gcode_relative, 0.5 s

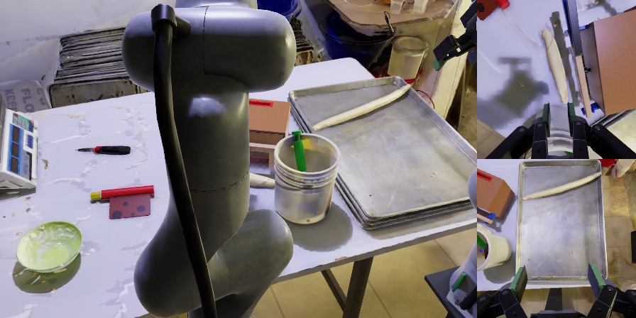R 351 -352 401, 49 1 -87, 1 -100 -1, 88. L 522 122 227, 10 1 -100, 77 -63 7, 28. Camera -482 407 966, 74 -22 -64, -29 -96 -1

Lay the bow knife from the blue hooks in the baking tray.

T2 G91 G1 X23.7 Y-32.1 Z-51.8 A-0.2 B3.5 C7.1 S27.7
